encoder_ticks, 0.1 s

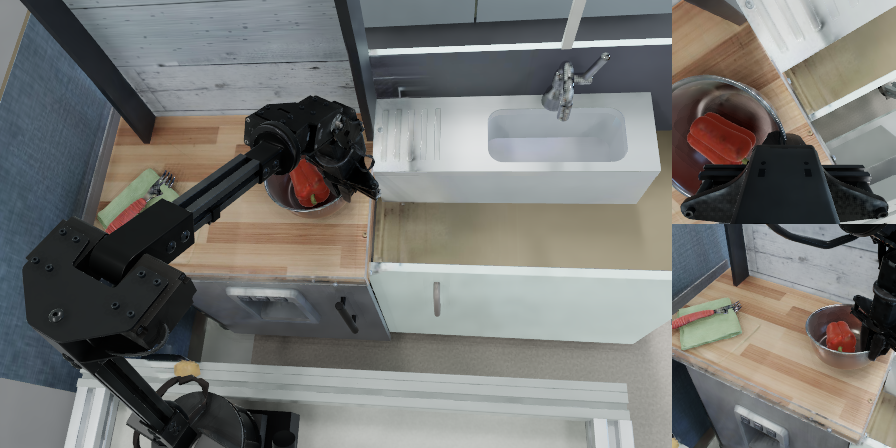R joints -24 12 19 3 56 3, 293 -130 70, -1 1 -100, -51 -86 0, 7. Camera -8 -248 704, 37 18 -91, 7 -98 -17
1775,2190,2259,2078,2685,2087,7

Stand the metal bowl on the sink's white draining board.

1779,2176,2266,2068,2676,2087,0
